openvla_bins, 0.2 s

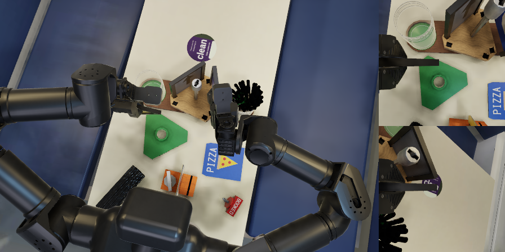R 91 -113 1057, -7 -56 83, 99 -11 1, 14. L -168 -61 1066, 9 11 99, -14 99 -9, 14. Camera 1259, -1 -17 -98

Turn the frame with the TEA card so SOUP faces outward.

131 149 121 128 126 119 0 128 128 128 128 128 128 0
